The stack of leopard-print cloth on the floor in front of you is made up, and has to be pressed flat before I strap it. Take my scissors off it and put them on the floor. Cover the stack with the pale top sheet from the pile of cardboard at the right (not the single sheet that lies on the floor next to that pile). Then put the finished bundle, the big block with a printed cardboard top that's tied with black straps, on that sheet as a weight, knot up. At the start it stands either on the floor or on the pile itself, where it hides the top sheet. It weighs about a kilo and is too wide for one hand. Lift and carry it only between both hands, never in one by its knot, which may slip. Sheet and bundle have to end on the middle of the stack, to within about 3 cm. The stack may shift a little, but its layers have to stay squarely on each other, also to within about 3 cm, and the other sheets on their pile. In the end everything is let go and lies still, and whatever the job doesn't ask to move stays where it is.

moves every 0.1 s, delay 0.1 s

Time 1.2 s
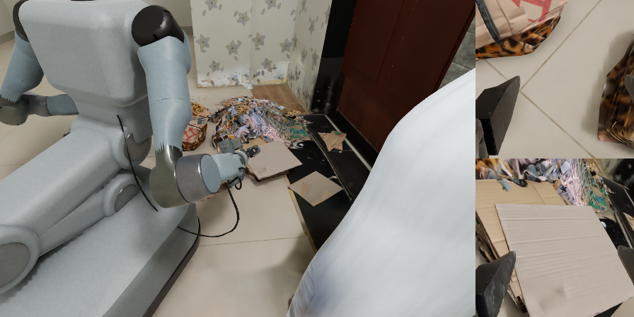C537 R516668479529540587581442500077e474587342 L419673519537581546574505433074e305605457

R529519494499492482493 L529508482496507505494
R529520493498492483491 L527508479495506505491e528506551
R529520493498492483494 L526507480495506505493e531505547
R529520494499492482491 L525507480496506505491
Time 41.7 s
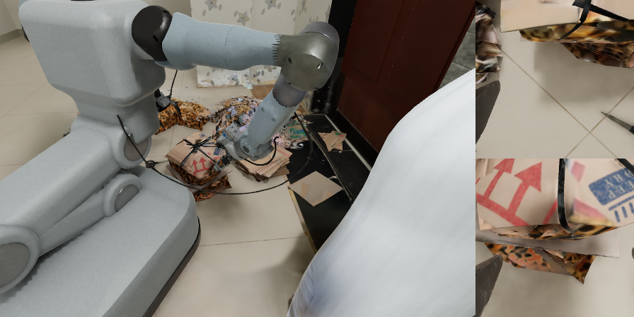C537 R482668460457573553563481576096e535538375 L427657515544589493436526428101e310553526

hold
hold
hold
hold
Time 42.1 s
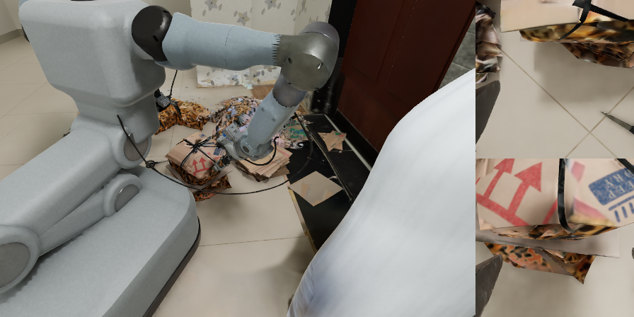C537 R482668460457573553563481576096e535538375 L427657515544589493436526428101e310553526

hold
hold
hold
hold
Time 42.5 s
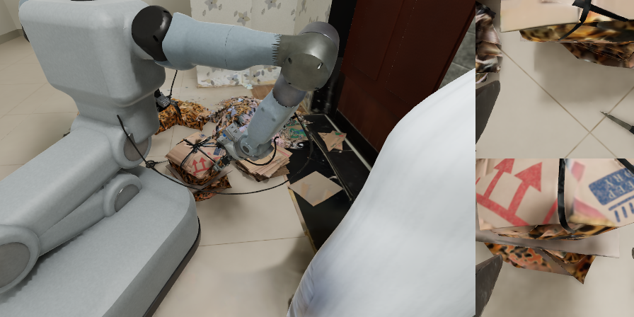C537 R482668460457573553563481576096e535538375 L427656515544589493436526428101e310553526

done
